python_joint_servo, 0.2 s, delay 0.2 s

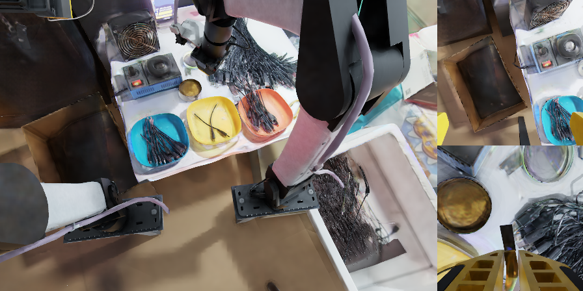R joints 21 100 73 -49 2 -31, 349 -63 97, 25 6 -97, 76 -63 16, 9. L joints 13 76 97 -83 5 13, 272 236 315, 48 2 -88, -1 -100 -3, 94. Camera -79 9 567, 38 -13 -92, -14 -99 8
right.servo_j([0.359, 1.743, 1.277, -0.854, 0.035, -0.538])
right.gripper.move(0.009)
left.servo_j([0.221, 1.324, 1.697, -1.453, 0.093, 0.220])
left.gripper.move(0.094)

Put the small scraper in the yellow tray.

right.servo_j([0.426, 1.575, 1.087, -0.828, 0.159, -0.141])
right.gripper.move(0.005)
